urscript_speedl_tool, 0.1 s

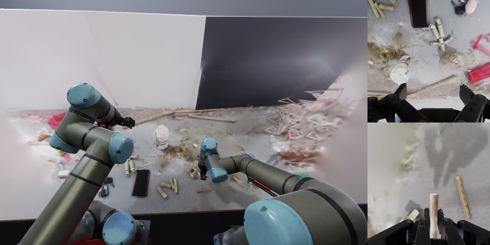R 142 900 437, 1 100 -1, -12 -1 -99, 15. L -273 545 504, 1 89 46, -100 -2 5, 88. Camera 962, 2 71 70, 100 -3 0

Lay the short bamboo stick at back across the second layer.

speedl(in_tool([-0.181, -0.125, 0.016, -0.01, 0.08, 1.95]), a=5) # right
rq_move(254) # right
speedl(in_tool([0.000, 0.000, 0.000, 0.00, 0.00, 0.00]), a=5) # left
rq_move(0) # left
